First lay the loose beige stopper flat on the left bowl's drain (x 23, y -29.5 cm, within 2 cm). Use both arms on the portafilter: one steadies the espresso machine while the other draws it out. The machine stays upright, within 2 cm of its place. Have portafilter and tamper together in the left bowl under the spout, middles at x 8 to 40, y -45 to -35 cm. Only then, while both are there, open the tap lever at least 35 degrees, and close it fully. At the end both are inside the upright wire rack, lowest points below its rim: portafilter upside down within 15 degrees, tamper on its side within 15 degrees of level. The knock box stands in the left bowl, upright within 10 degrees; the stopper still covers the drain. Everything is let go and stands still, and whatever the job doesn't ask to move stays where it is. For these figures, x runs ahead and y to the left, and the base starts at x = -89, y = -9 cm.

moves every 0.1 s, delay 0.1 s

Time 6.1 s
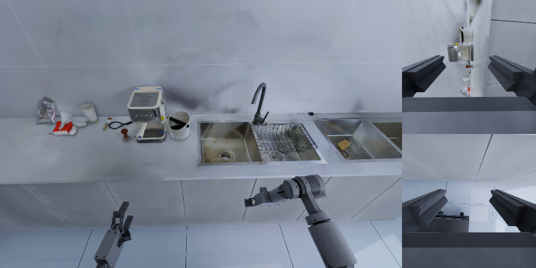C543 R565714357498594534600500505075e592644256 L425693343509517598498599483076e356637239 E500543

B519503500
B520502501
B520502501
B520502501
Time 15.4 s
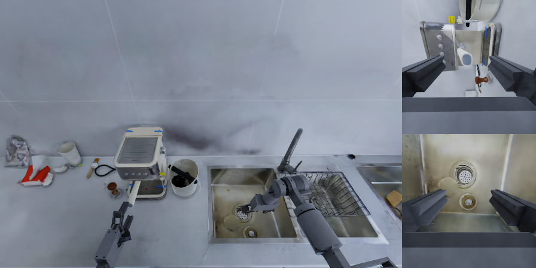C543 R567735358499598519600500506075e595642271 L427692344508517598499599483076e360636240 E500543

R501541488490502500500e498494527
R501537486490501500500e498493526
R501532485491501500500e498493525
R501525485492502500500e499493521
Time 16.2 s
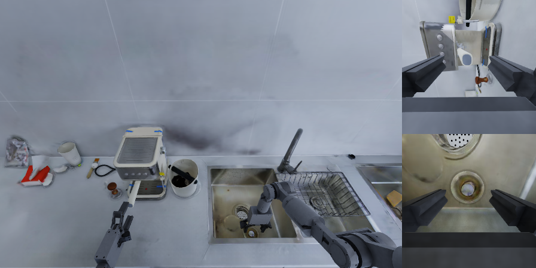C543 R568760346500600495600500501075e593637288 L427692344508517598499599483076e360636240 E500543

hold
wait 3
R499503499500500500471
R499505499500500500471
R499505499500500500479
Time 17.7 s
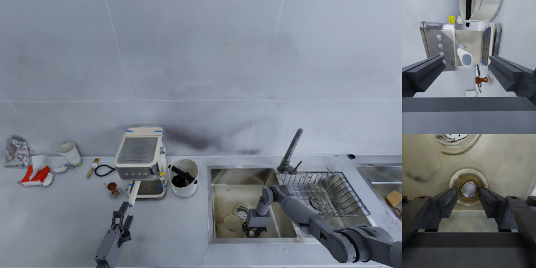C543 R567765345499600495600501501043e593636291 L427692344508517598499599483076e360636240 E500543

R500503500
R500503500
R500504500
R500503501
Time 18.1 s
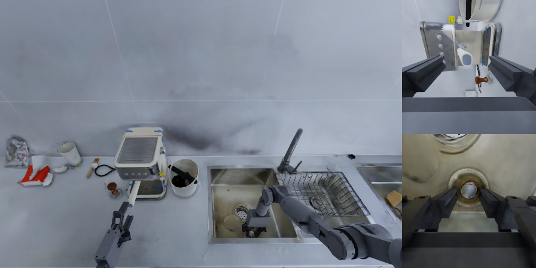C543 R567766345499600495600501501043e593635293 L427692344508517598499599483076e360636240 E500543

R500503501
R500503500
hold
hold
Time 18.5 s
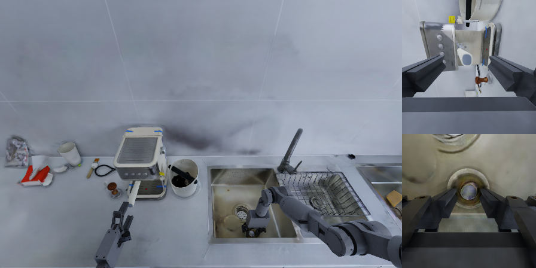C543 R567768346499600495600501501043e592634294 L427692344508517598499599483076e360636240 E500543

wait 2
R500499501500500500495
R500500500500500500495
R500500500500500500495
R500500500500500500489
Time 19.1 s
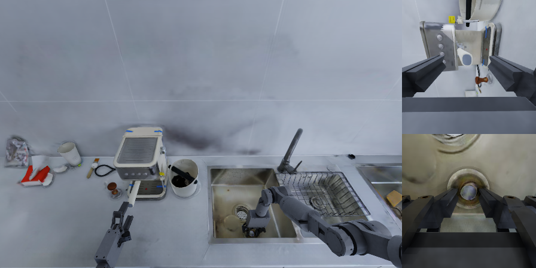C543 R567768346499600495600501501039e592634294 L427692344508517598499599483076e360636240 E500543

R500500500500500500495
R500499500500500500489
R500500500500500500489
R500500500500500500489
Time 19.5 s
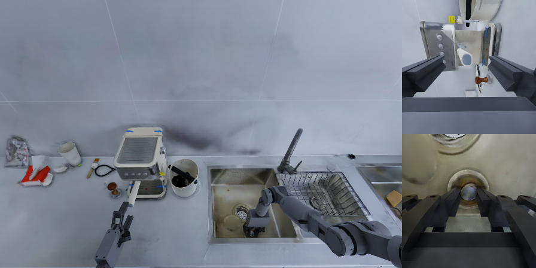C543 R567767346499600495600501501027e592634294 L427692344508517598499599483076e360636240 E500543

R500500500500500500489
R500500500500500500495
R500500500500500500495
R500500500500500500495
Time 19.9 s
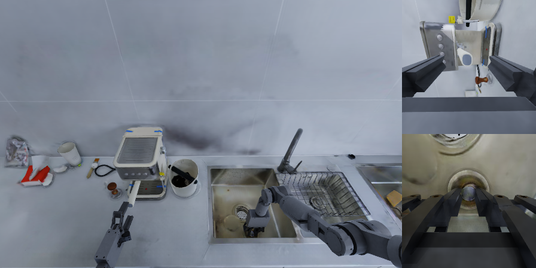C543 R567767346499600495600501501024e592634294 L427692344508517598499599483076e360636240 E500543

R500500500500500500505
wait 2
R500494502
R499489503
R499491506
R498495508
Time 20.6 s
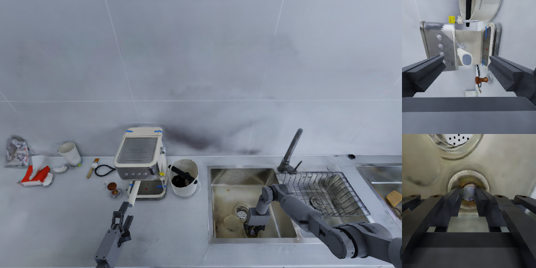C543 R567765347499600495600501501024e592634294 L427692344508517598499599483076e360636240 E500543

R497497511
R498499513
R498499514
R498499513
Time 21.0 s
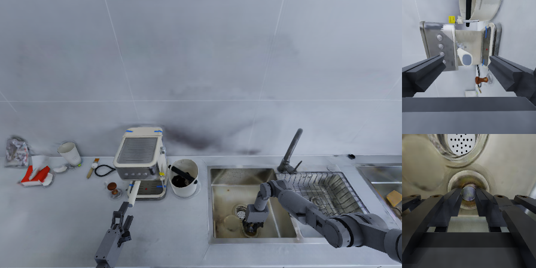C543 R566764351499600494600501501024e591631300 L427692344508517598499599483076e360636240 E500543

R497499513
R497499514
R497499515
R497498516
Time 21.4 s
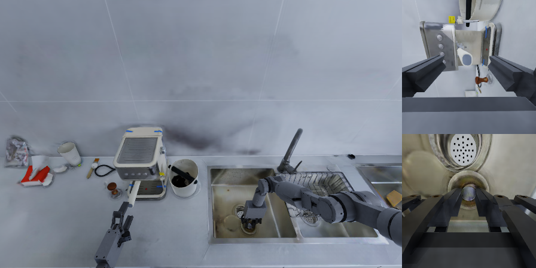C543 R565764356499600494600501501024e590624311 L427692344508517598499599483076e360636239 E500543

R498501513
R498501512
R497501512
R497501512 L499497500
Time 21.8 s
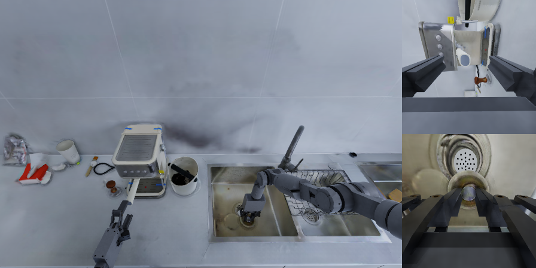C543 R563763361499600495600501501024e588624314 L427692343508517598499599483076e357640238 E500543

R498501512 L499496500
R498501512 L500496500
R499501508 L500495500
R499501507 L500495500
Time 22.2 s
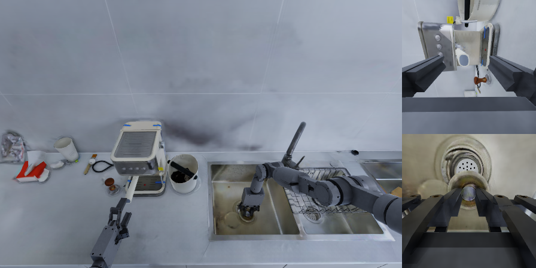C543 R566756363499600495600501501024e591619315 L430686341508517598499599483076e359637235 E500543

R499500508 L500494500
R498501508 L500496500
R498500508e498505505 L500495500
R499501507 L499498500
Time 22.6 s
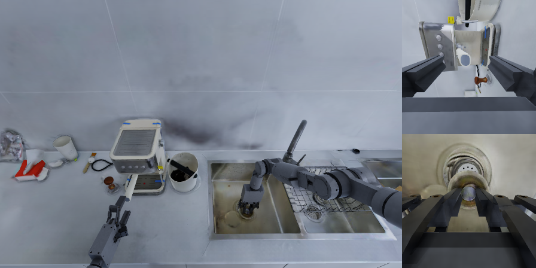C543 R561752368499600495600501501024e586614320 L426681343508517598499599483076e354634235 E500543

R499501506 L500496500
R499501506 L500497500
R500500504 L500496500
R499502504 L500498500
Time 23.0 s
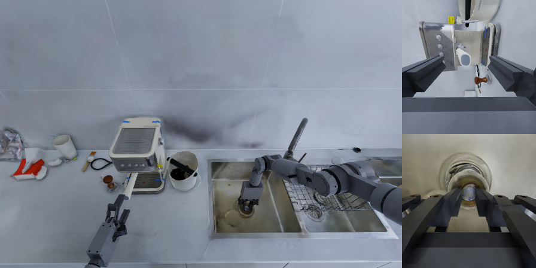C543 R557752373499600495600501500024e581615324 L422681345508517598499599483076e349637237 E500543

R499502503 L500497500
R499503503 L500498500
R499502503 L500497500
R500502503
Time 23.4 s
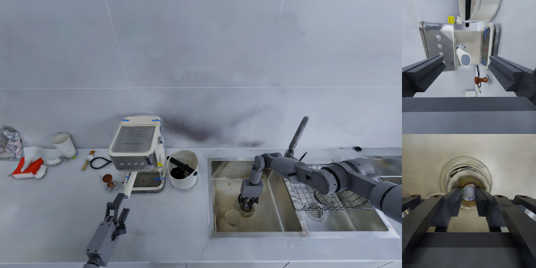C543 R563751375499600495600501501024e587614326 L428679346508517598499599483076e355637237 E500543

R500502503 L500497500
R499502503e495505499 L500497500
R499503502
R500504501
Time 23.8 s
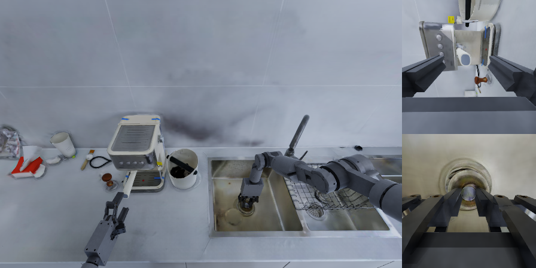C543 R563750376499600495600501500024e587614326 L428677346508517598499599483076e354636236 E500543

R500504502e495505498
R500504502
R499503501e495506497
R499503501e494506497
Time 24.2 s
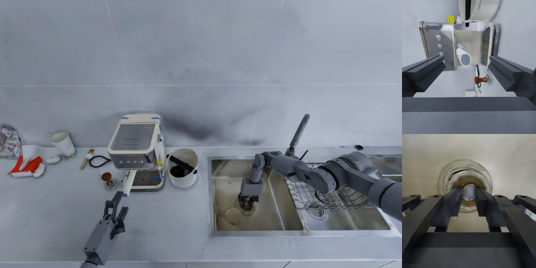C543 R560747374499600495600501500024e583610323 L425672343508517598499599483076e351633233 E500543

R499502500
hold
hold
hold
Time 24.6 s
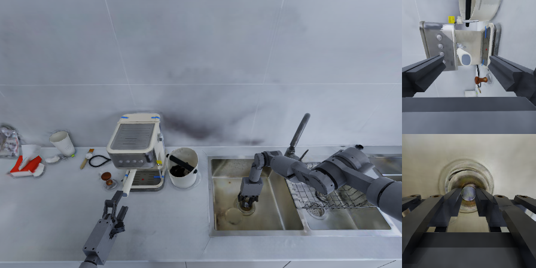C543 R560746374499600495600501501024e582611323 L425671343508517598499599483076e351632233 E500543

hold
hold
hold
R500500500500500500540
R500500500500500500540
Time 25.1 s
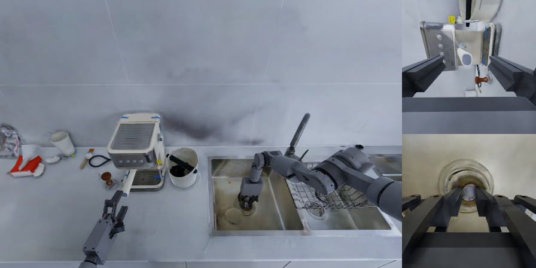C543 R560746374499600495600501501029e582611323 L425671343508517598499599483076e351632233 E500543

R500501500500500500531
R500501500500500500512
hold
hold
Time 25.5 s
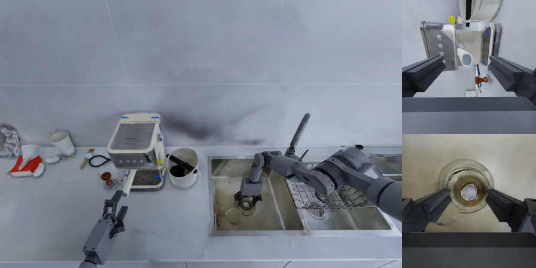C543 R560746374499600495600501501064e582611323 L425671343508517598499599483076e351632233 E500543

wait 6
R499499502e500500500
R495495508501501501500e502502500
R489490516503502502500e505504499
R485484522504503503500e507505498
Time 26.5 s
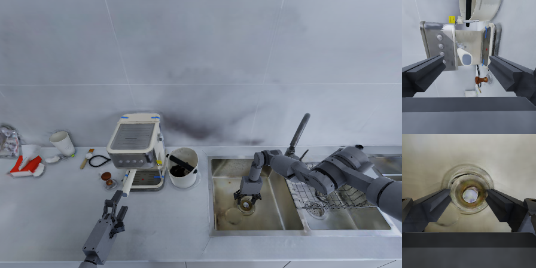C543 R558744377498600497600502500064e583611323 L425671343508517598499599483076e351632233 E500543

R481478526505504505500e510505499
R479473530506504506500e510504499
R480468532507505505500e510505498
R477462531507505506500e511507497
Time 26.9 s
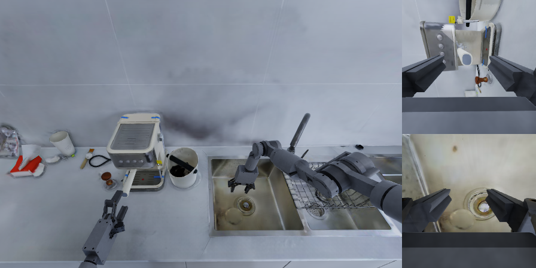C543 R549733389491599506599510494064e586613322 L425671343508517598499599483076e351632233 E500543

R477457528507504507500e512507497
R479453526507504507500e513508496
R480451521507504507500e513508496
R481449517508504507500e514509495
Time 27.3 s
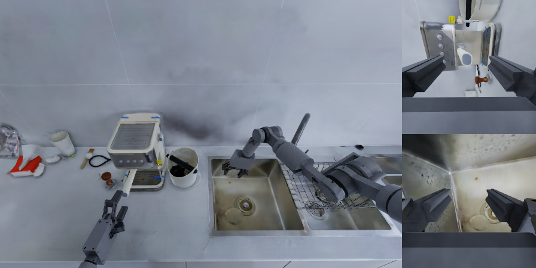C543 R538713401481597517597521490064e592617320 L425671343508517598499599483076e351632233 E500543

R484449511508503506500e514509495
R487450506507502506500e513507495
R489453502506502505500e512506496
R491457498505502505500e511505496
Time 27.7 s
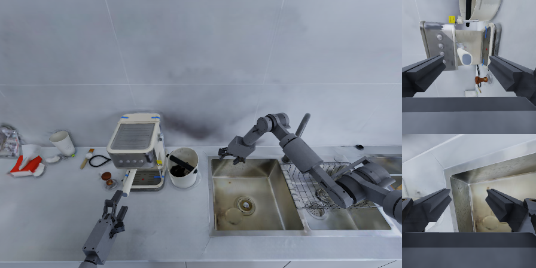C543 R532693405473592528594531488064e597620318 L425671343508517598499599483076e351632233 E500543

R493462495505501504500e510506495
R495468494505501503500e509505495
R496474494504501503500e508504496
R498482495502501502500e506503497
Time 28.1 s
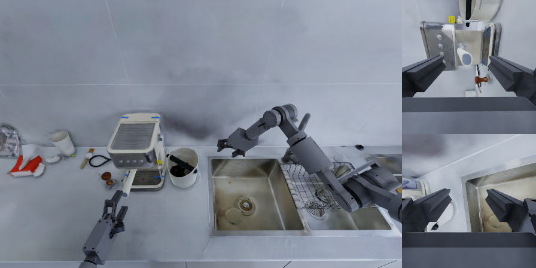C543 R528674404468587536592538489064e601622317 L425671343508517598499599483076e351632233 E500543

R499490497e503502499
R500497498e502501499
hold
hold
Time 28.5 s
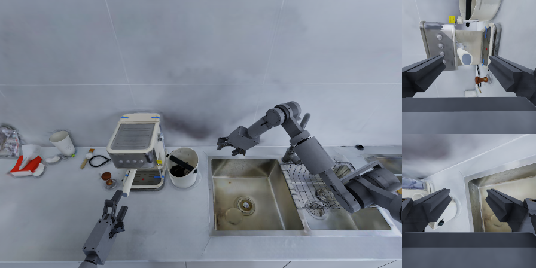C543 R528670402467587538591540489064e602622316 L425671343508517598499599483076e351632233 E500543

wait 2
R478493499502500503500e492500500
R422471494505499511500e468496501
R365444482508497519500e443489501
R341426464509494523500e433484498
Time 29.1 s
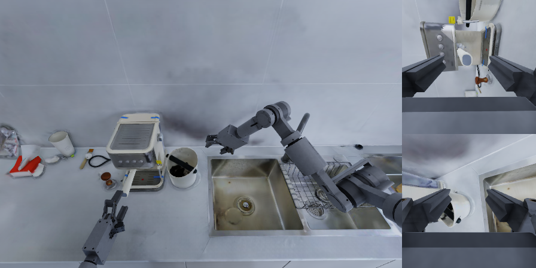C543 R505662400457580541586550490064e594621316 L425671343508517598499599483076e351632232 E500543

R408454474505495513500e461490498
R428460471504496510500e468490496
R430460470503497511500e469490495
R462477482502497506500e484495497
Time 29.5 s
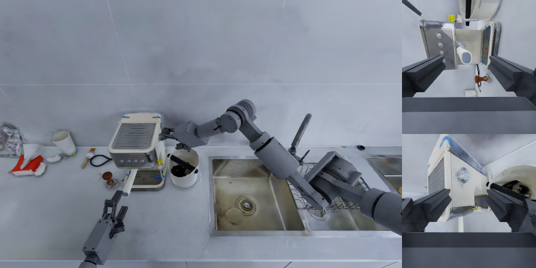C543 R461639386438565544572569500064e576616315 L425671343507517598499599483076e351632233 E500543

R495497498
hold
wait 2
R496505504e497499500
R487516513e490495499
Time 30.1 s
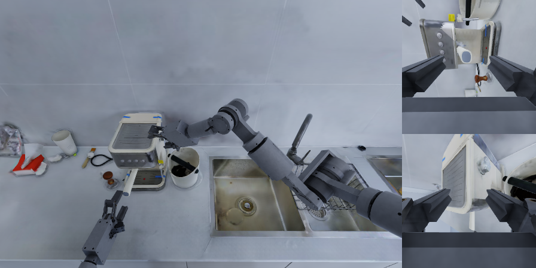C543 R455636384435563544570571501064e571614314 L425671343508517598499599483076e351632233 E500543

R481524517e486493498
R485519513e488494499
R494508505e495497500
R498501500
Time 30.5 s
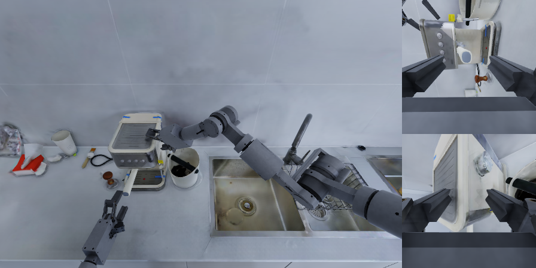C543 R450644390436563544570571501064e568613314 L425671343508517598499599483076e351632233 E500543

hold
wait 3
R500500500500500500495
R500500500500500500495
R500501500500500500495
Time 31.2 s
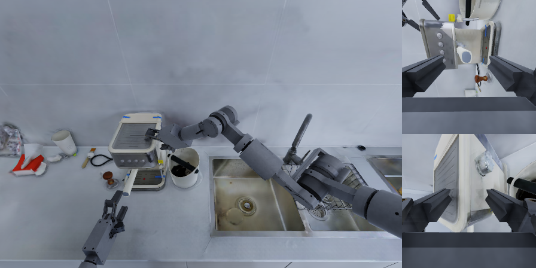C543 R449644390435563544570571501062e567612314 L425671343508517598499599483076e351632233 E500543

R500501500500500500494
R500501500500500500495
R500500500500500500494
R500500500500500500494
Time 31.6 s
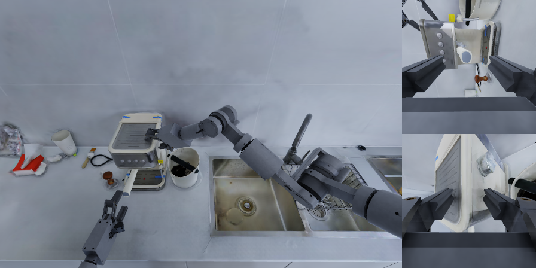C543 R449644390435562544570572501055e567612314 L425671343508517598499599483076e351632233 E500543

R501501500500500500495
R501501500500500500494
R500501500500500500494
R500501500500500500495
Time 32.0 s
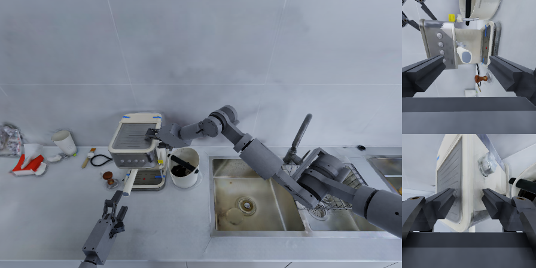C543 R448643390435562544569572501050e567612314 L425671343508517598499599483076e351632233 E500543

R501501500500500499494
R501501500500500499495
R500501500500500500495
R500501500500500500507
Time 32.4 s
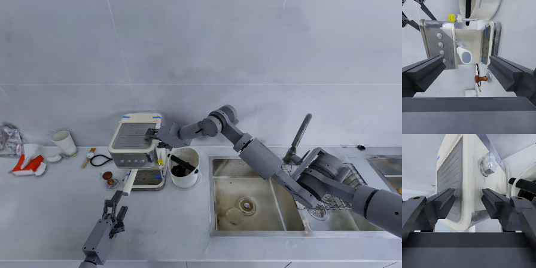C543 R448643390435562544569572502049e567612314 L425671343508517598499599483076e351632233 E500543

hold
hold
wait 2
L501501506501499500500e503503505
L502502520506499499500e509508518
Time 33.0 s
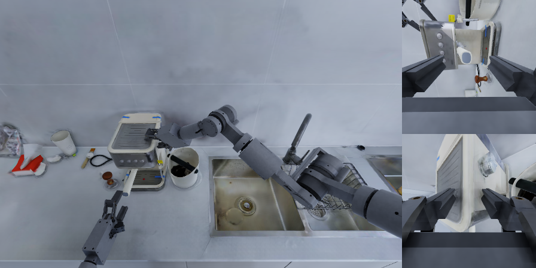C543 R448643390435562544569572502049e567612314 L425671343507516598499599484076e351633234 E500543

L504501535512500499500e513512532
L506497543514501500500e516513540
L506493541513501499500e515510538
L504492528509501499500e511506526
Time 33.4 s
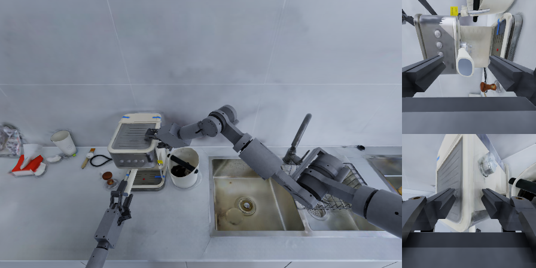C543 R448643390435562544569572502049e567612314 L426671358507501600501600499076e356637245 E500543

L502496511504500500500e505502510
L500499502
hold
hold
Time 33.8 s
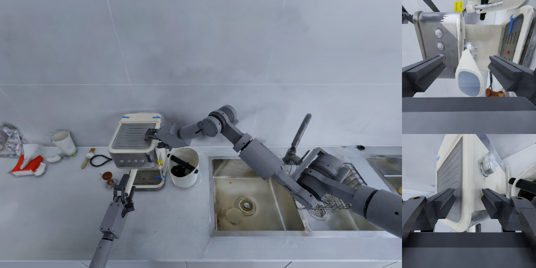C543 R448643390435562544569572502049e567612314 L427669363507494600501600505076e359638251 E500543

hold
L500501500500500500460
L500501500500500500460
L500500500500500500460
L500500500500500500460
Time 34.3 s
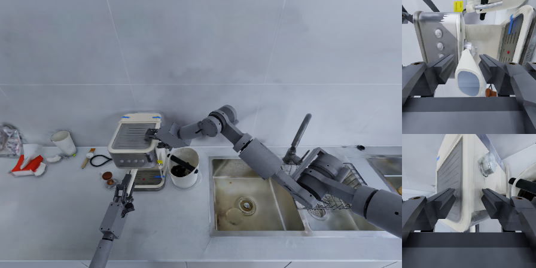C543 R448643390435562544569572502049e567612314 L427669363507495600501600505036e359638251 E500543

L500500500500500500474
L500501500500500500481
L500501500500500500481
L500500500500500500481
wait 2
L500504500
L500506500
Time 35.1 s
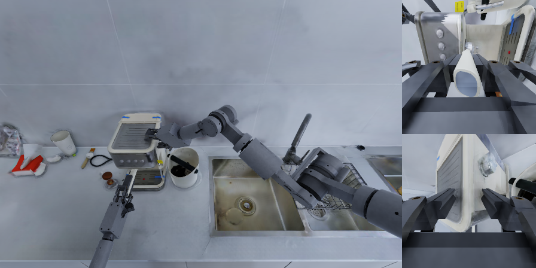C543 R448643390435562544569572502049e567612314 L427669363507494600501600506020e359638251 E500543

L500506500
L500506500
L501505500
L501503500
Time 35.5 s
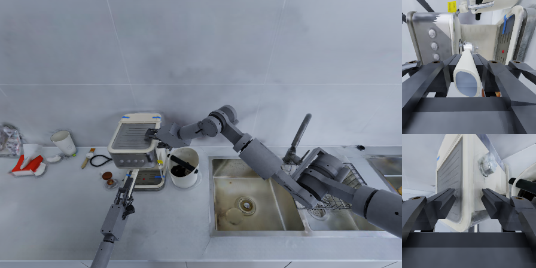C543 R448643390435562544569572502049e567612314 L427673363507495600500600504020e360638251 E500543

L501503500
L500502500
L500501500
L500502500
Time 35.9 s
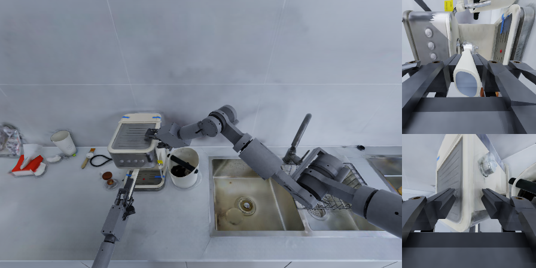C543 R448643390435562544569572502049e567612314 L426675363507495600500600505020e361639252 E500543

hold
L501500500
L500501500
L500502500
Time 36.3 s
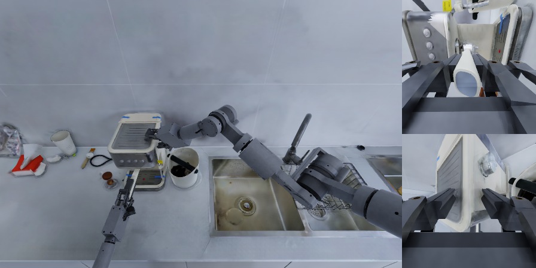C543 R448643390435562544569572502049e567612314 L426676363507495600500600505020e361639252 E500543

L500502500
L501502500
L501502500
L500501500
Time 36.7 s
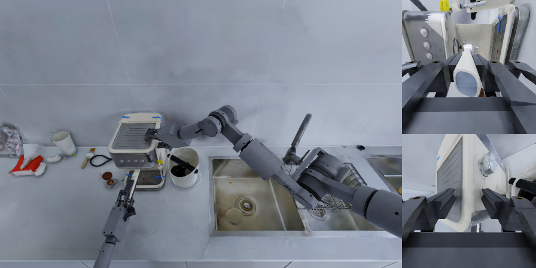C543 R448643390435562544569572502049e567612314 L426678363507496600500600504020e362639252 E500543

L500500500
hold
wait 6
L498504475e496499484
L493507420500501501490e492494450
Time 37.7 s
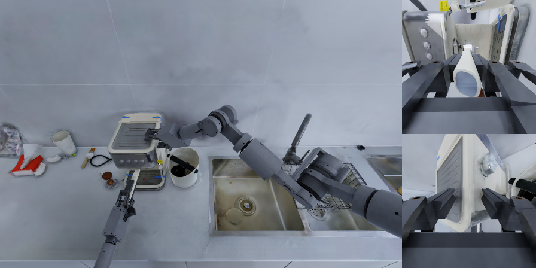C543 R448643390435562544569572502049e567612314 L426678361507495600500600505020e362639249 E500543

L489503381e489486426
L490498402e492485439
L496499458e498493474
L499500493
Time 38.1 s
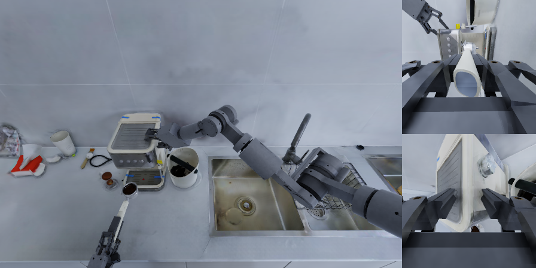C543 R448643390435562544569572502048e567612314 L424678323508495600500600505020e359635229 E500543

hold
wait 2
R501501500500500500514
R501501500500500500512
R500501499500500500508
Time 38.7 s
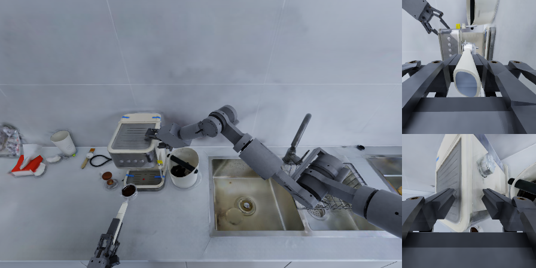C543 R449643390435562544570572501055e567612314 L424678323508495600500600505020e359634228 E500543

hold
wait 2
R504496498
R508492495
R505495497
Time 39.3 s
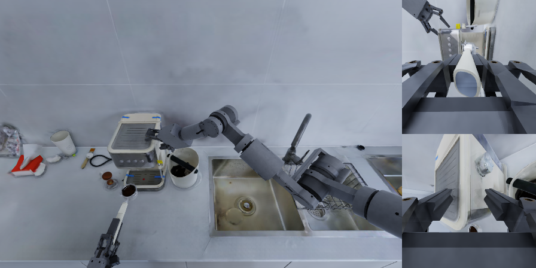C543 R450643389435562544570571502059e568613314 L424678323508495600500600505020e359634228 E500543

R505496496
R508493494
R506495497
R502499500
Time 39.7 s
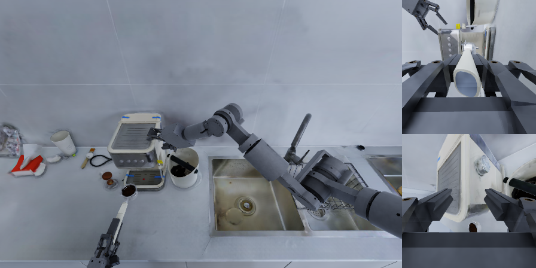C543 R452640387435563544570571502059e570614314 L424678323508495600500600505020e359634228 E500543

hold
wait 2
R501501497e501503498
R502506489498500503500e506511492
R505511479497501506500e513522483
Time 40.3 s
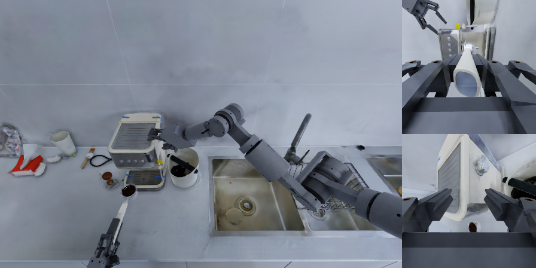C543 R453641386435562543570572501059e571616312 L424678323508495600500600505020e359634228 E500543

R510515469496502507500e518531473
R515517460494503509500e522535464
R519516454493503511500e527538456
R523512450494504511500e530537449
